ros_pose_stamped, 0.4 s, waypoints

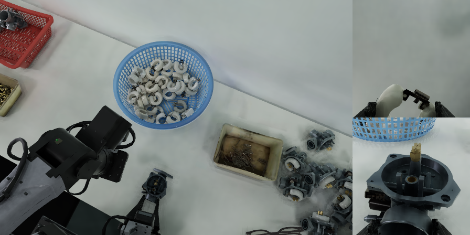R 192 94 36, 96 19 -21, 20 -98 1, 37. L 229 211 114, 19 7 -98, 15 -99 -5, 40. Camera 160 -5 770, 34 18 -92, 44 -90 -1
right_pose: {position: {x: 0.1925, y: 0.0939, z: 0.0363}, orientation: {x: -0.774, y: -0.080, z: -0.625, w: 0.061}}
right_gripper: {position: 0.0368}
left_pose: {position: {x: 0.2295, y: 0.2113, z: 0.1140}, orientation: {x: -0.992, y: -0.072, z: -0.097, w: 0.031}}
left_gripper: {position: 0.0397}

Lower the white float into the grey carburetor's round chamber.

right_pose: {position: {x: 0.1924, y: 0.0939, z: 0.0364}, orientation: {x: -0.774, y: -0.080, z: -0.625, w: 0.061}}
right_gripper: {position: 0.0335}
left_pose: {position: {x: 0.2234, y: 0.1942, z: 0.1399}, orientation: {x: -0.993, y: 0.113, z: -0.038, w: 0.021}}
left_gripper: {position: 0.0357}
